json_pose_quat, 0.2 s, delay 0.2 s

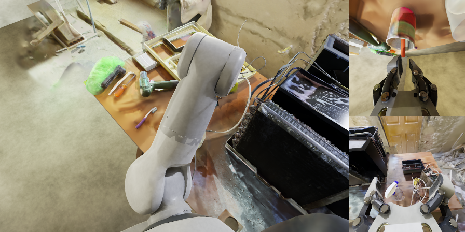R 457 -349 401, 93 26 -27, 26 -96 -1, 126. L 190 597 127, -48 33 -81, -40 -91 -13, 16. Camera -22 79 865, 20 52 -83, 93 -36 0
{"right": {"position": [0.457, -0.349, 0.401], "rotation": [0.083, -0.789, -0.104, -0.600], "gripper": 0.126}, "left": {"position": [0.190, 0.597, 0.127], "rotation": [0.121, -0.936, 0.176, 0.281], "gripper": 0.016}}

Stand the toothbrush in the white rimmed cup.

{"left": {"position": [0.195, 0.597, 0.147], "rotation": [0.126, -0.936, 0.175, 0.279], "gripper": 0.017}}
